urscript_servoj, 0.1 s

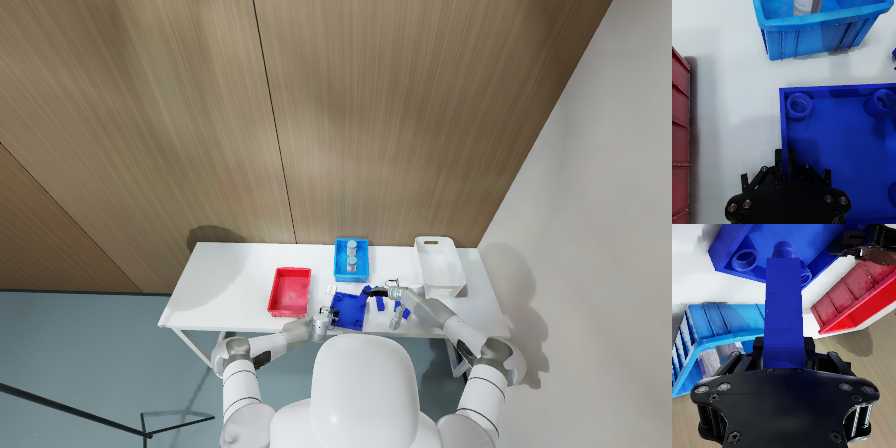R joints 76 34 -94 -61 -82 -27 -15, 606 -68 150, 42 66 -62, -55 73 41, 31. L joints -61 24 96 -71 -97 7 37, 579 96 23, 70 -11 -71, -16 -99 0, 6. Camera -64 29 1269, 69 4 -72, 5 -100 -1
servoj([1.3273, 0.5854, -1.6478, -1.0683, -1.4288, -0.4769, -0.2620]) # right
rq_move(144) # right
servoj([-1.0644, 0.4252, 1.6753, -1.2402, -1.6993, 0.1242, 0.6505]) # left
rq_move(233) # left

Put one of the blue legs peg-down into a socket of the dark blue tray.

servoj([1.4374, 0.4724, -1.7811, -0.9055, -1.7415, -0.4043, -0.5667]) # right
rq_move(255) # right
rq_move(255) # left
